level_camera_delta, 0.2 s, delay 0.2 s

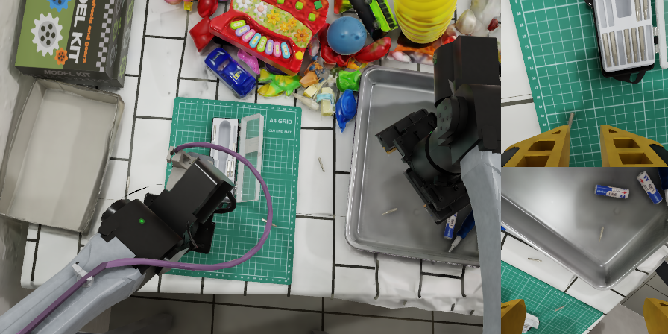R 217 676 139, 0 100 0, 52 0 -85, 78. L -96 786 99, 5 96 26, 98 1 -22, 16. Camera 849, 0 98 22, 100 0 0

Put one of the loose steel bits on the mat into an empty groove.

R521494479499523500501 L486505488483520504501
